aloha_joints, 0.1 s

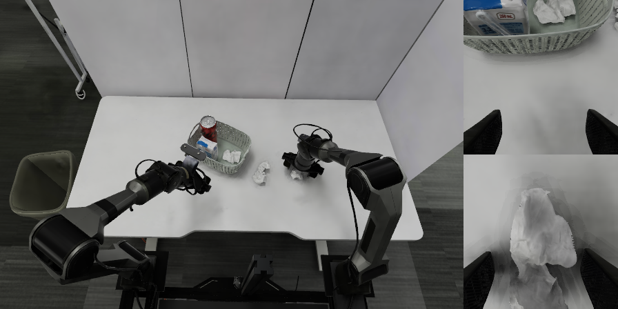R joints 21 115 -64 -14 38 56, 354 -199 14, 15 -7 -99, -41 -91 0, 69. L joints -30 75 -37 2 27 -1, 258 156 128, 40 -23 -89, -50 -87 0, 68. Camera -119 46 931, 50 0 -87, 3 -100 1
[-0.527, 1.304, -0.648, 0.032, 0.466, -0.024, 0.68, 0.372, 2.006, -1.112, -0.242, 0.672, 0.971, 0.70]

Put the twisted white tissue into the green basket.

[-0.527, 1.304, -0.648, 0.032, 0.466, -0.024, 0.69, 0.364, 2.013, -1.105, -0.242, 0.652, 0.976, 0.70]
